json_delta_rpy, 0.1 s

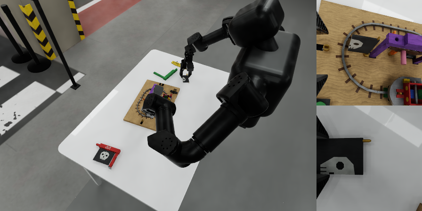R 441 -384 10, -1 -1 -100, 83 55 -1, 49. L 454 152 134, 37 -33 -87, -92 -28 -28, 54. Camera 49 745 1082, 31 -55 -78, -87 -50 0

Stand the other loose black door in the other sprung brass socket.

{"right": {"position": {"x": -1.3, "y": 3.6, "z": 10.1}, "rotation": {"roll": 0.1, "pitch": 0.0, "yaw": -0.4}, "grip": 0.06}, "left": {"position": {"x": -5.3, "y": -4.6, "z": 9.4}, "rotation": {"roll": -1.8, "pitch": 2.4, "yaw": 1.5}, "grip": 0.19}}
